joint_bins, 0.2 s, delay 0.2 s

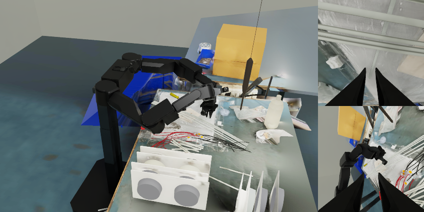R joints -86 26 56 -65 -118 -21 81, 683 -68 309, 1 82 -57, 36 -53 -77, 32. L joints 85 -15 -94 46 57 -71 -60, 680 119 26, 6 5 -100, -96 27 -5, 22. Torso joints 14. Base. Camera 788 -1474 1176, -23 79 -56, 96 27 0

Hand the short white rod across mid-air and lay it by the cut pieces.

128 128 128 128 128 128 128 80 128 128 129 127 128 128 128 56 128 128 128 128
